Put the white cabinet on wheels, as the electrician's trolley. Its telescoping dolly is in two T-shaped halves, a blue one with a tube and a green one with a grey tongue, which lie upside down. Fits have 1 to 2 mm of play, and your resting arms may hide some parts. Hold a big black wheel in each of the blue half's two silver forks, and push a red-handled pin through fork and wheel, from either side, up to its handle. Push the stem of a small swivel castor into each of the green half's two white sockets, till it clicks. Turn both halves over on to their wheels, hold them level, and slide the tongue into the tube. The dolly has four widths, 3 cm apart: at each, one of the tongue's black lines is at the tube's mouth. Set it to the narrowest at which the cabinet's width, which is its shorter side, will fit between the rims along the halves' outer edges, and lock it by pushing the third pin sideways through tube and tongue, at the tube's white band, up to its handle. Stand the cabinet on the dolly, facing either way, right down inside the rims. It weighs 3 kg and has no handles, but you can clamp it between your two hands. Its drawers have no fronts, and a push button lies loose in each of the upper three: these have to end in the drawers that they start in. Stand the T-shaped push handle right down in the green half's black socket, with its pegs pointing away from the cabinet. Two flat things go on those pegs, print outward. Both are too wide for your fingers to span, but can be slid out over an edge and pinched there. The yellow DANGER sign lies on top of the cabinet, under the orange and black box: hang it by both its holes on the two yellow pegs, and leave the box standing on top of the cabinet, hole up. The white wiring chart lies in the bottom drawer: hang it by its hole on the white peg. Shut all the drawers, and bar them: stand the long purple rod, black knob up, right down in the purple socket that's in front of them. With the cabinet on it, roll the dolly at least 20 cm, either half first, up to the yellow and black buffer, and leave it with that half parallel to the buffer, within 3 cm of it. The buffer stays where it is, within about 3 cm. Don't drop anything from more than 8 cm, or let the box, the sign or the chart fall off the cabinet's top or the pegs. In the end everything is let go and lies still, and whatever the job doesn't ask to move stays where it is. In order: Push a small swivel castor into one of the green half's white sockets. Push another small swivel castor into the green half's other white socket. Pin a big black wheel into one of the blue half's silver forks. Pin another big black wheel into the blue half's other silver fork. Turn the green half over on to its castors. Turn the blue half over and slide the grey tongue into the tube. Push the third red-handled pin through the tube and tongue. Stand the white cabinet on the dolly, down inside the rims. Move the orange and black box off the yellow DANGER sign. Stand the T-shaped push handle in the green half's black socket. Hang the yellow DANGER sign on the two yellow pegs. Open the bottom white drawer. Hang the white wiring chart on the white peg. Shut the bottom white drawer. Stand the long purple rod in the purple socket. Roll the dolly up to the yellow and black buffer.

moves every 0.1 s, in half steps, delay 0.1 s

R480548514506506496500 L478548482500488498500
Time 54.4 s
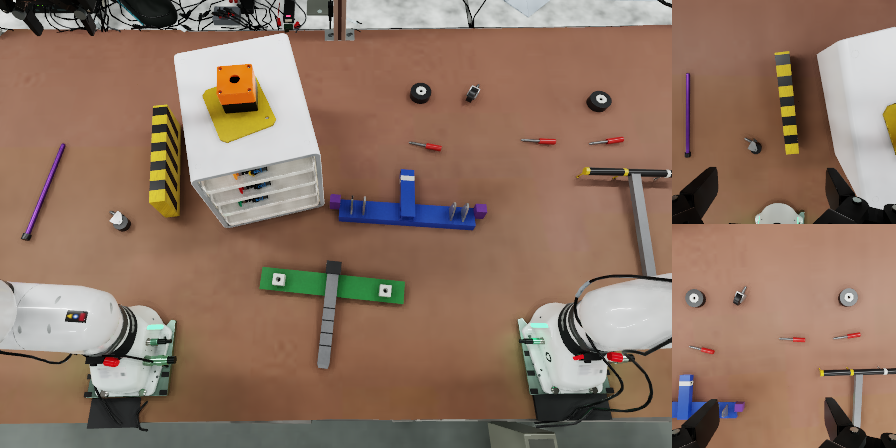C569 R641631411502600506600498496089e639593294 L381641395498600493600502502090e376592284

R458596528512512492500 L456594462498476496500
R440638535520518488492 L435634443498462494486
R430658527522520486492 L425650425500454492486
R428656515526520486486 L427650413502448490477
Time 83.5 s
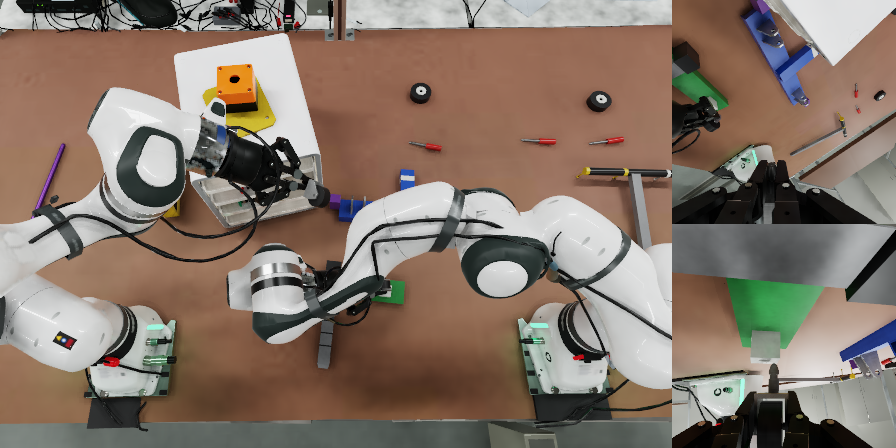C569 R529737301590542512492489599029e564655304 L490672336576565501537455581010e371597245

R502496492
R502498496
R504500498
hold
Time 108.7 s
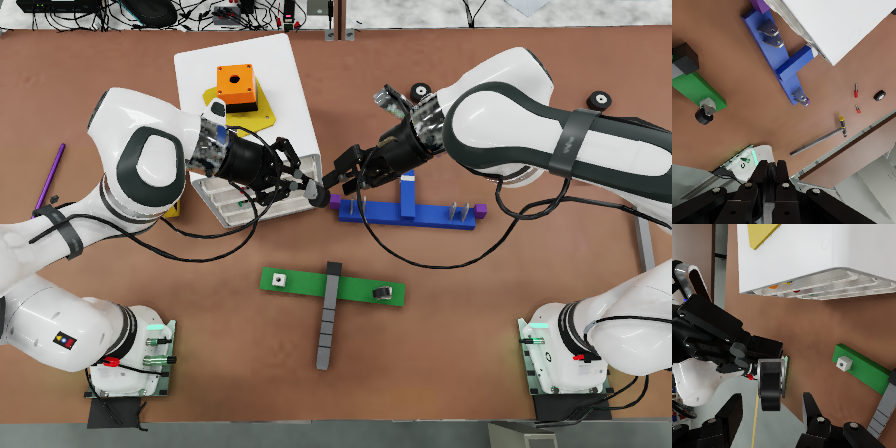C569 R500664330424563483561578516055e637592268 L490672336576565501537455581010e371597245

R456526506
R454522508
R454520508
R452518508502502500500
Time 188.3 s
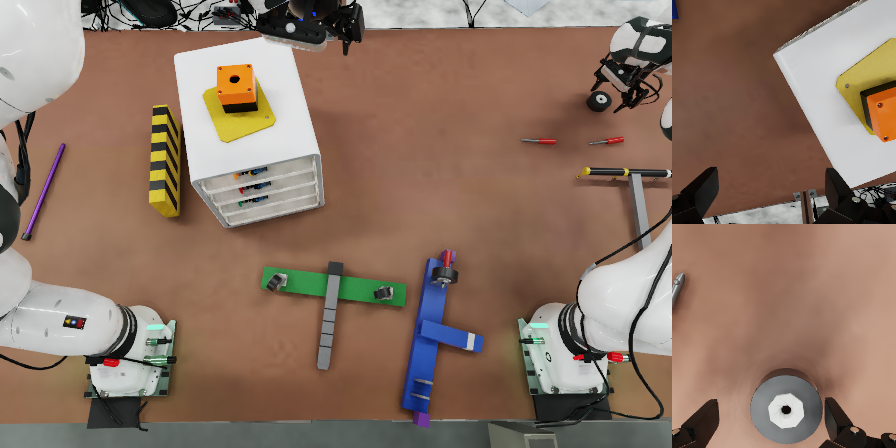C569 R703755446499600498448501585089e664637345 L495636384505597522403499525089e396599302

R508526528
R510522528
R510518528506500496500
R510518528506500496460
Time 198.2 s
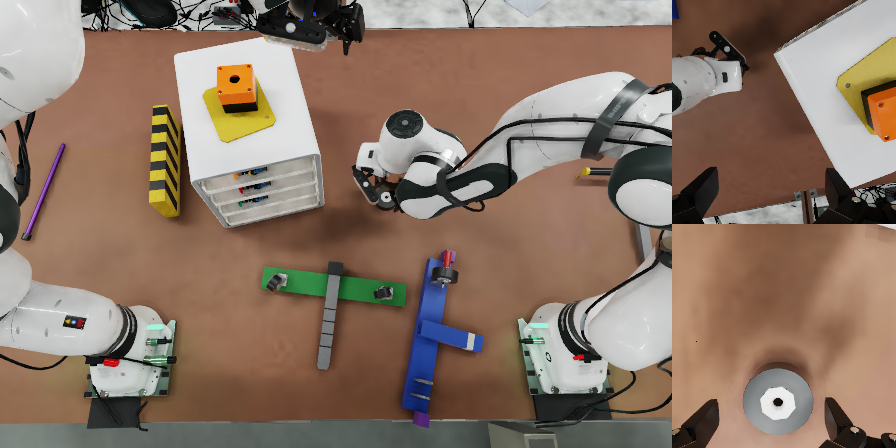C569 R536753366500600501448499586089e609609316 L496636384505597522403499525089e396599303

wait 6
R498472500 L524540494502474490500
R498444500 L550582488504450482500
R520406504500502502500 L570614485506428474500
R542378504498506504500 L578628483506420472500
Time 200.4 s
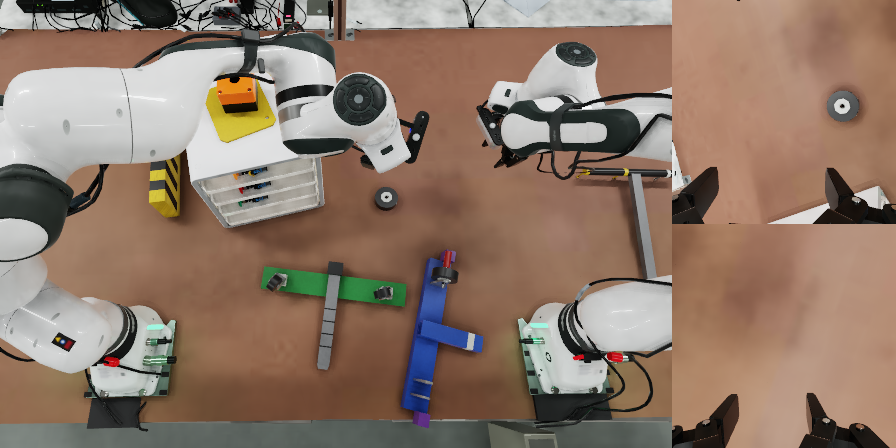C569 R605728385493600501465497594061e634593291 L528693373520589541476545414089e406604305

R660482539496508512491 L528606448498428452500
R658482543496508514495 L522608446498430452500
R656482551496508514491 L515608442496430450500
R657484557496506514495 L511606440494434450500
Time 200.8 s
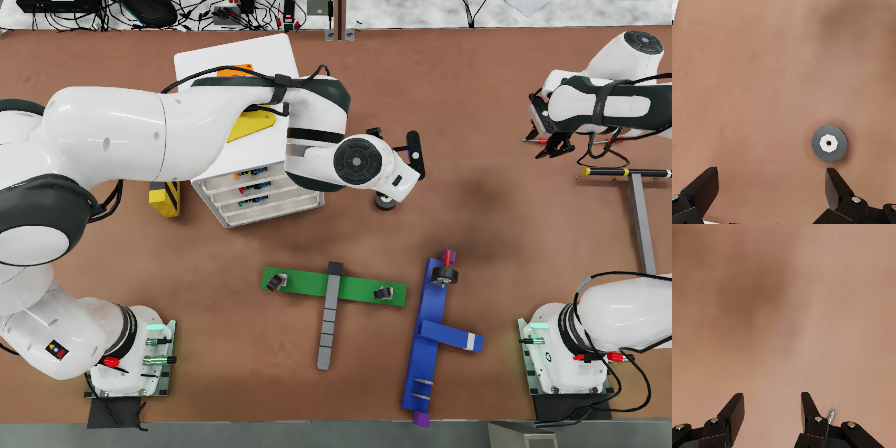C569 R633727390490599501472496596052e638593292 L530709366523585548523543413089e411606305

R604494549496504512500 L510576456496454464500
R604504555494504512500 L506574458496456464500
R558512545494500510500 L510548472500470472500
R586512555494502512500 L508562466498464466500
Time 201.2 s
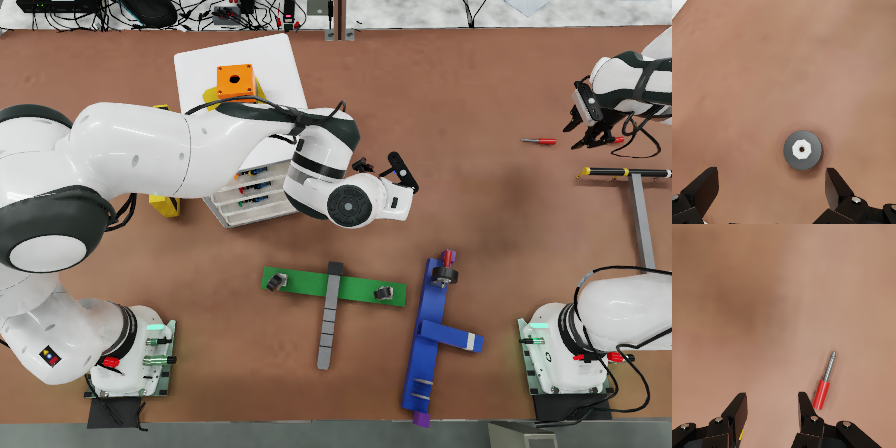C569 R654724395488599501477496597047e642594294 L529721359525582551555531423089e415607303

R562512547496500512500 L510550470500474474500
R596512553496502512491 L508572468496464466500
R623512561496504514491 L508584468496458460500
R598510553496502512491 L510574474496466464500
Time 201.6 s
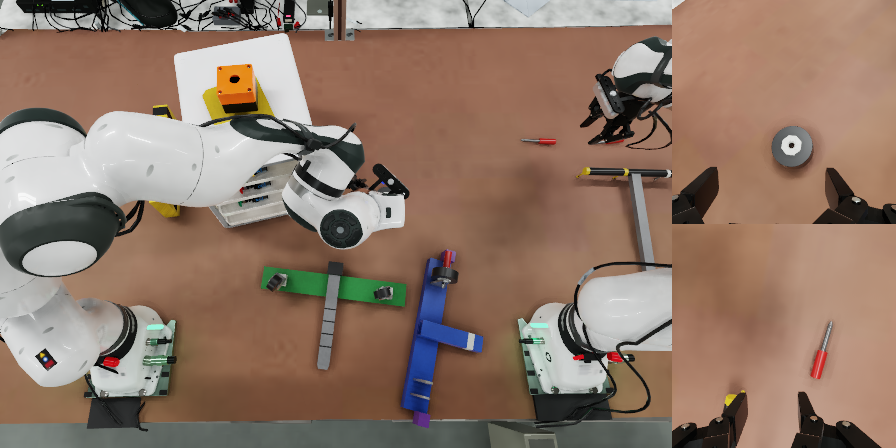C569 R666724399486599500479497598043e645595300 L527729356528579555574519435089e417609303

R615514561496502512500 L516576484496470468500
R627520565496504514500 L524572500496472468500
R647526573496506516500 L530560514498480476500
R667532580496508516500 L538550518500492486500
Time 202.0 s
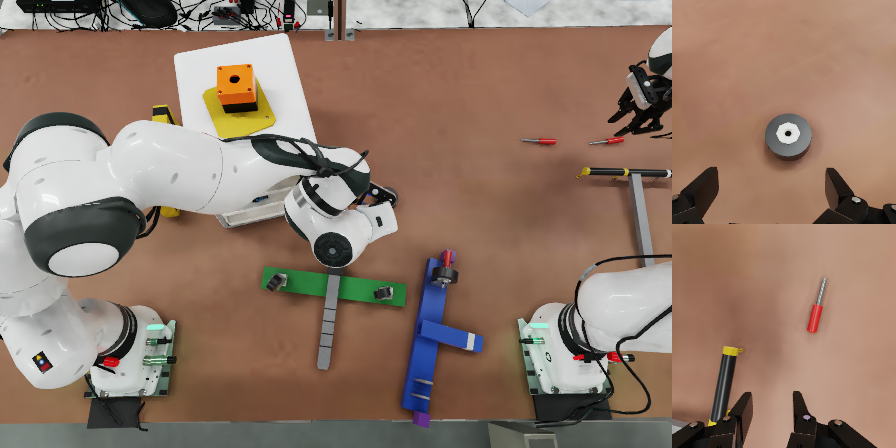C569 R685724403483599500484498599038e650599309 L526739354529576558587504451089e422612304

R661550579496508516500 L544538518502500492500
R645564577496506516500 L546530514504504494500
R595578569496504516500 L540522508506504494500
R555586559498502514500 L536516500506506494500
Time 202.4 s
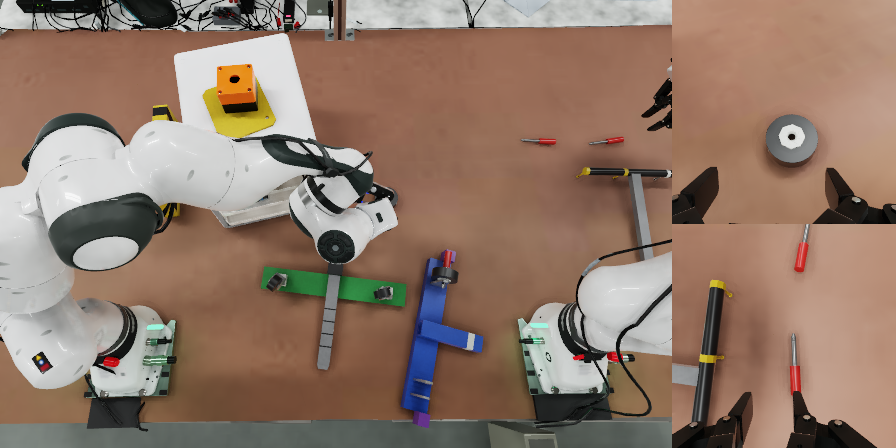C569 R710728409480598498492500600038e660608321 L527744358528576558589501455089e424616306

R518576546500500512500 L532512496506506496500
R494562538502496510500 L530510494506506496500
R486544532504496510500 L530508494506506496500
R486532530506496508500 L530508494506506496500
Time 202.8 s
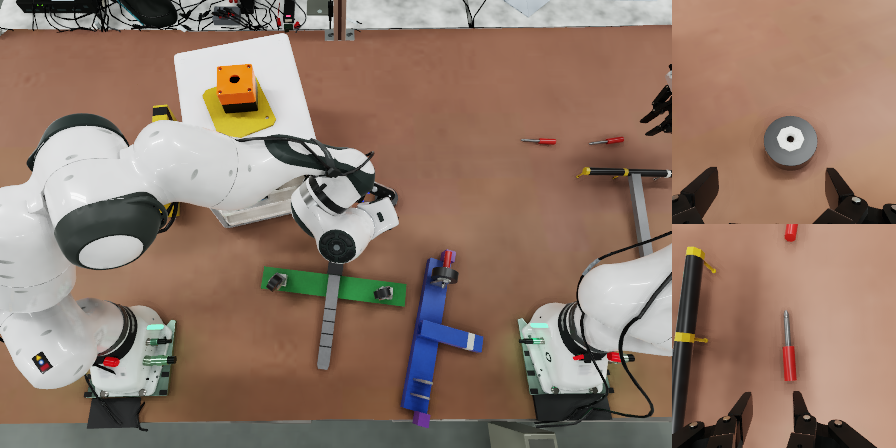C569 R715738412478597496494503600038e665616329 L528745358529576558589501454089e425617307

R490522530506496508500 L526510494504504496500
R492518528506496508500 L518508496
R494518528506496508500 L510506500
R494518528506496508500 L502500504
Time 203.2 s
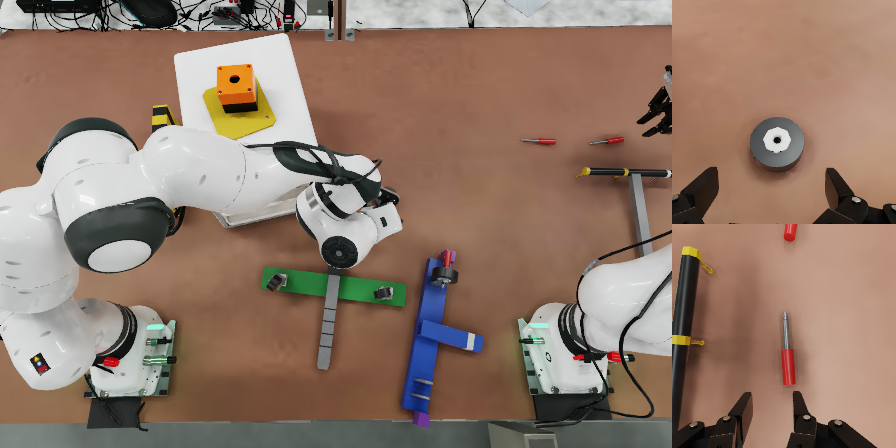C569 R714740412477597496494503600038e665617330 L531746357531575559588500453089e427618306

R494518528506496508500 L498498506
R496516522504496506500 L496496504
R500512516 L496496500
R500506508 L496496498
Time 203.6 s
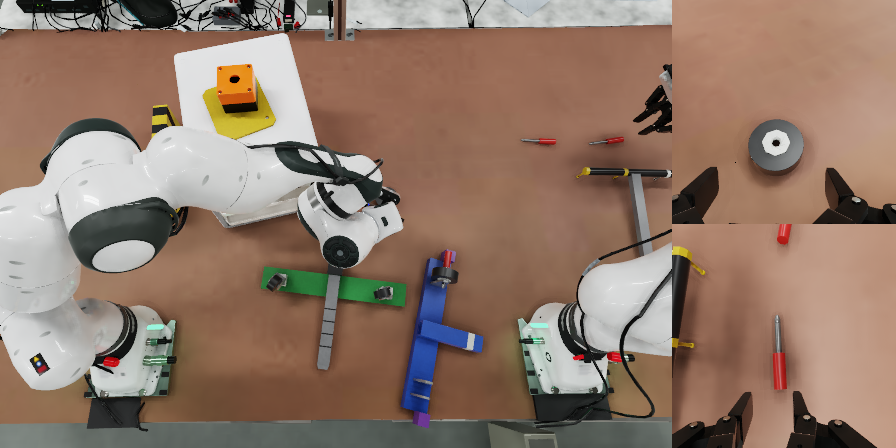C569 R713741415475597497492501600038e666619331 L532746358532574559588500453089e428619307

L496496498
R498494496 L496496498
R498492494 L496496498
R496494494 L496496498
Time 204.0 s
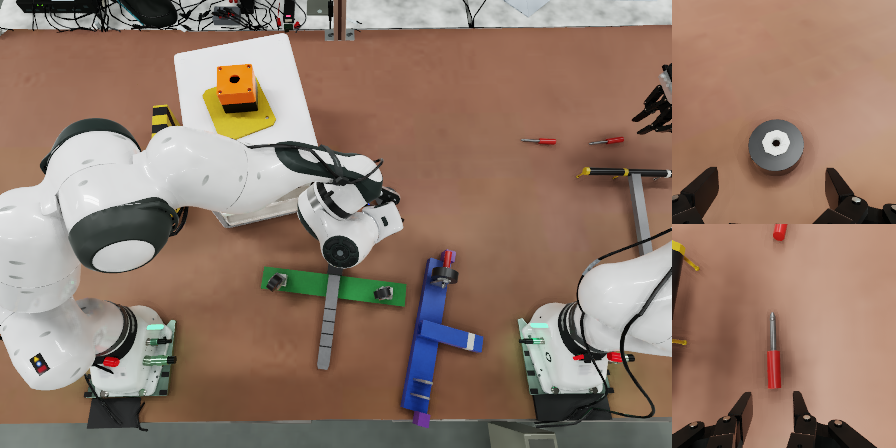C569 R714743416474597498492500600038e666620332 L532746358532574559588500453089e428619307

R496494496 L496496498
R496496496 L496496498
R496496496 L496496498
R496496496 L496496498
R498496496 L496496498
R498496496 L496498498
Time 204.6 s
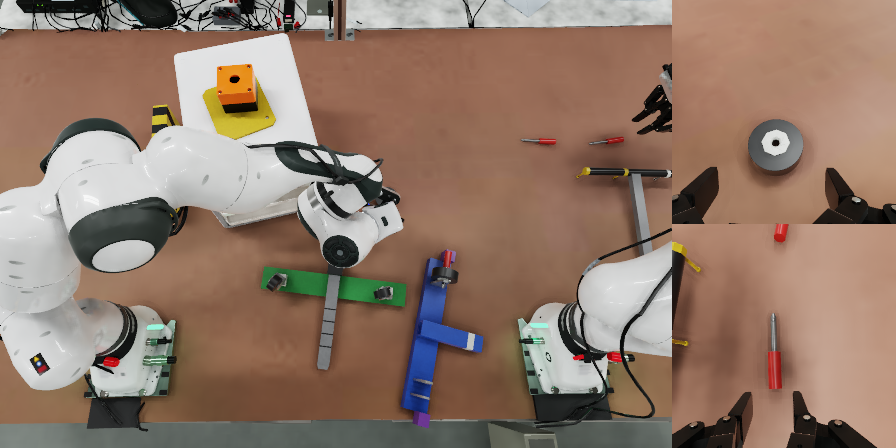C569 R714742416474597497492500600038e667620332 L532746358532574559588500453089e428619307

R498496496 L494498498
R498496496 L494500498
R498496496 L494500498
R498496496
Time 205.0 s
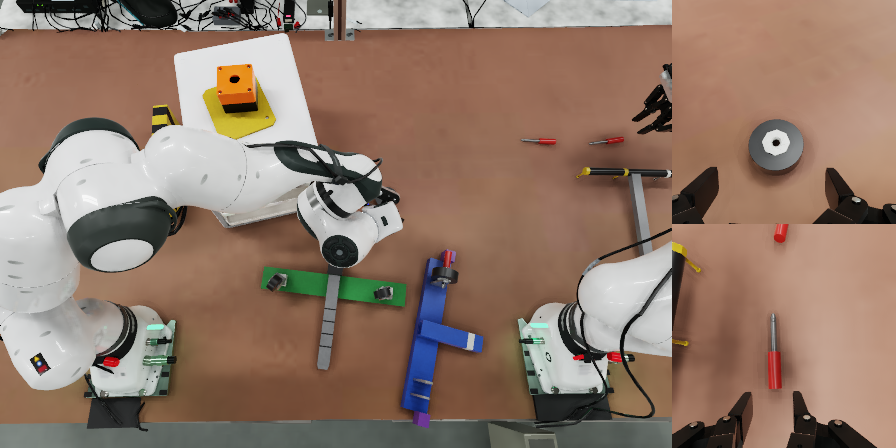C569 R714742416474597498492500600038e667620332 L532746357532574559588500453089e427619307

R498498496
R498500496
R498502496
R498502496
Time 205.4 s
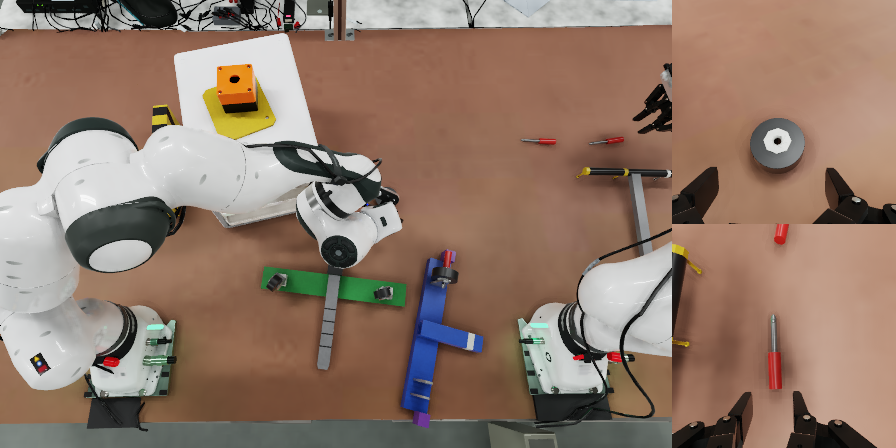C569 R714742416474596498492500600038e666620332 L531746357532574559588500453089e427618306

hold
hold
hold
hold
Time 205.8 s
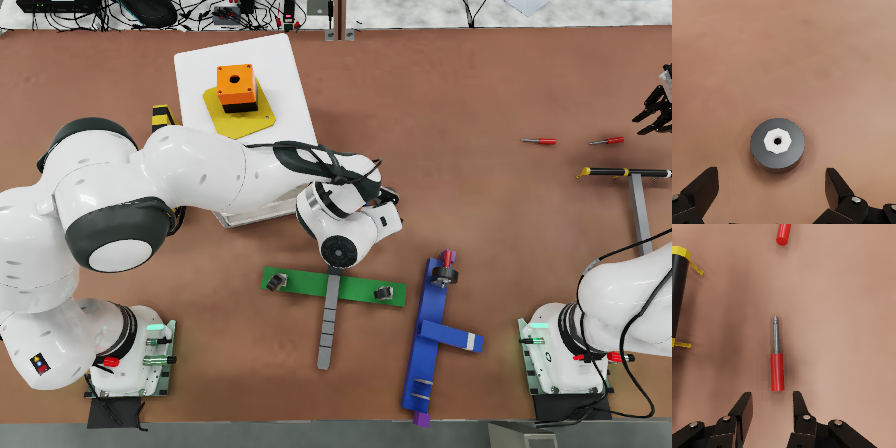C569 R713742415474596497492501600038e666620332 L531746357532574559588500453089e427618307

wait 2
R490528500 L512520518
R482550498500498498500 L520534534
R476564498 L528546542
R478568500 L534556546
R486562504 L538560542
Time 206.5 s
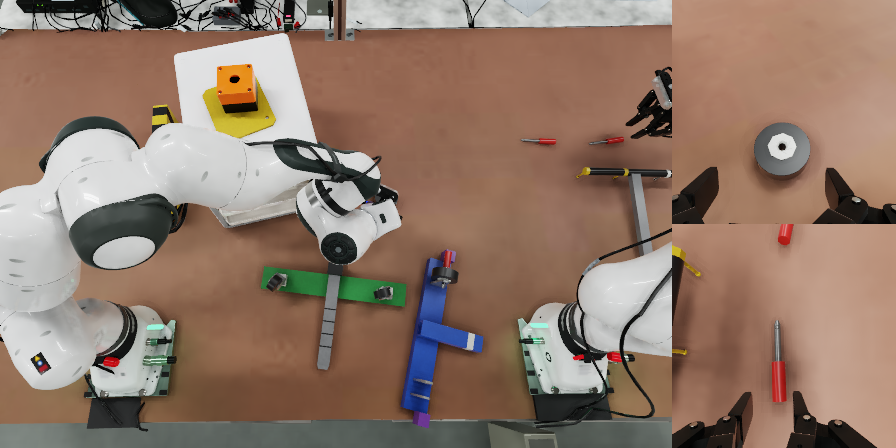C569 R710746414474596497491501600038e666620332 L531747360531574559588500453089e428620308

R494556506502498500500 L538556534
R498550510 L536550528
R500544510 L534540524
R502540512 L532536522
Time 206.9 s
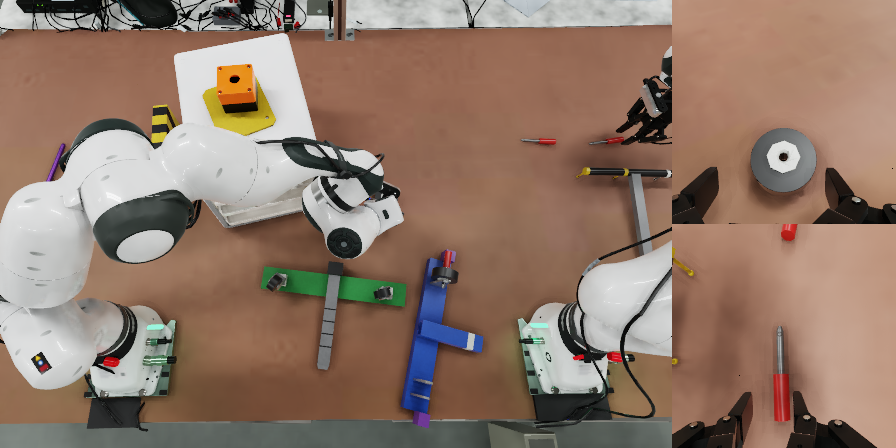C569 R708752413474597497491501600038e666621333 L533753364531574560589500454089e431625311

R502538512 L530532520
R502538512 L528532520
R502540512 L526534520
R502536512502496500500 L524532518
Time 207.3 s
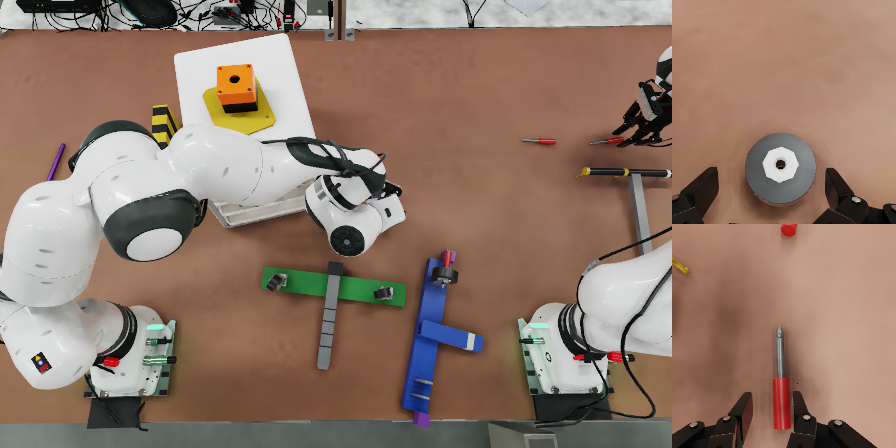C569 R707755413474597497491501600038e666622334 L534754366531574560589500454089e432627312

R504530512 L522528514
R506524514 L520524510
R508520514 L520522508
R508520514 L518520508
